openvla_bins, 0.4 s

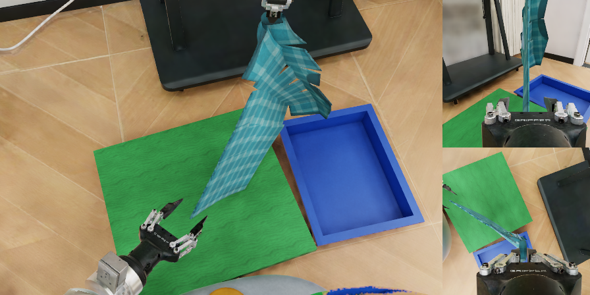R 76 -200 684, 1 26 97, 11 -96 26, 12. L -58 125 906, 55 -50 66, 81 51 -29, 61. Camera 1208, 0 -47 -88

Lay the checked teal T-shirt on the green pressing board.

128 128 128 128 128 128 0 133 123 134 128 128 128 151
